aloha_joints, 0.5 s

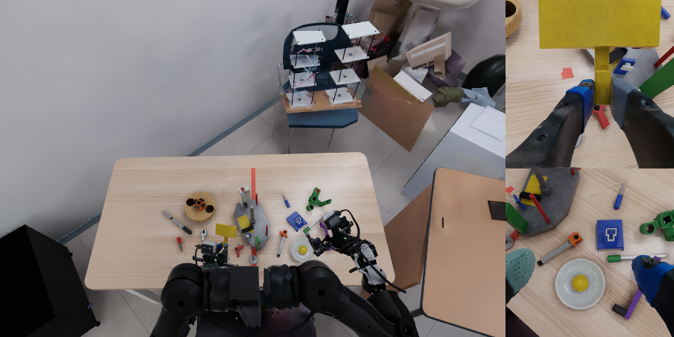R joints -59 54 40 119 56 30 -25, 223 -220 239, 62 47 -63, 58 -81 -4, 76. L joints 41 -24 13 111 -23 2 0, 206 103 134, 83 -32 -45, -25 -94 22, 10. Camera -131 -18 1224, 52 1 -86, -2 -100 -2
[0.713, -0.421, 0.233, 1.933, -0.406, 0.026, -0.001, 0.11, -1.028, 0.944, 0.693, 2.080, 0.976, 0.526, -0.431, 0.82]

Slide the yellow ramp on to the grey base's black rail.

[0.559, -0.516, 0.301, 1.905, -0.289, -0.160, -0.170, 0.00, -0.899, 0.984, 0.401, 2.101, 1.059, 0.491, -0.174, 0.61]
